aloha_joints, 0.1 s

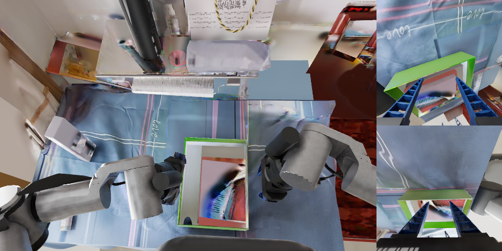R joints -48 -58 53 -114 -68 80 62, 309 -140 133, 0 16 -99, -100 1 0, 52. L joints -44 48 -59 -123 39 79 -64, 325 88 114, 27 -14 -95, 93 -20 30, 81. Camera 144 -11 935, 39 10 -92, 5 -100 -8
[-0.760, 0.832, -1.034, -2.144, 0.682, 1.382, -1.123, 0.80, -0.832, -1.015, 0.926, -1.983, -1.183, 1.396, 1.089, 0.52]

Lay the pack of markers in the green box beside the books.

[-0.604, 1.050, -1.131, -2.281, 0.312, 1.209, -1.057, 0.75, -0.760, -1.162, 0.846, -1.969, -1.300, 1.305, 0.930, 0.78]
